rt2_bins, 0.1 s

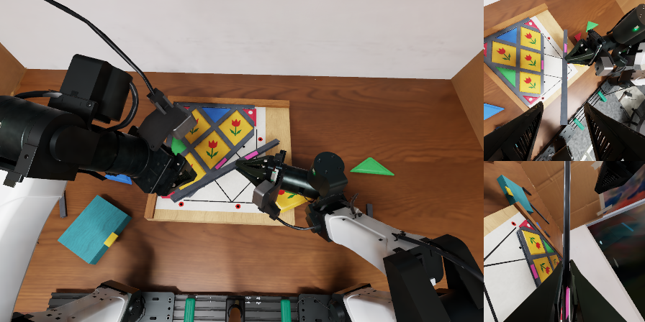R 296 -5 209, 27 96 -4, 42 -8 90, 9. L 239 104 322, 21 -49 -85, -66 -71 25, 57. Camera 48 -1 751, 43 -1 -90, 1 -100 2

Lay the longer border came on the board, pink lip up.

0 128 128 128 128 128 128 255 128 127 126 128 129 129 99
